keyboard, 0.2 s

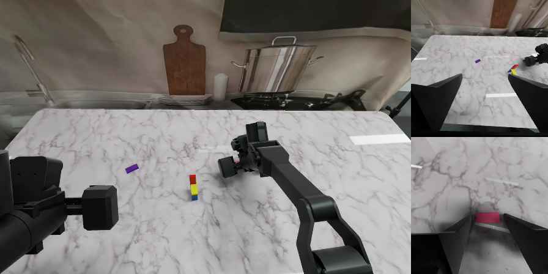R 123 606 436, -17 83 54, 95 0 31, 60. L -229 348 185, -1 66 75, 100 -1 2, 85. Camera 621, 0 73 68, 100 0 0

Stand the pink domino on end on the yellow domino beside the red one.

R> x6
